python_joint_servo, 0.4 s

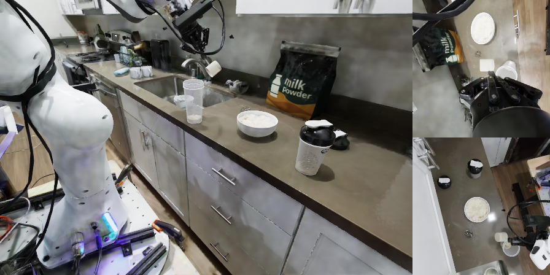R joints 14 -22 9 -136 -21 138 -38, 514 165 297, 50 -11 -86, -83 23 -51, 3. Camera -23 -494 432, 55 66 -51, 77 -64 0
arm.servo_j([0.237, -0.385, 0.154, -2.365, -0.365, 2.415, -0.667])
arm.gripper.move(0.003)

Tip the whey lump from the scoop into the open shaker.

arm.servo_j([0.250, -0.248, 0.018, -2.197, -0.196, 2.241, -0.936])
arm.gripper.move(0.000)
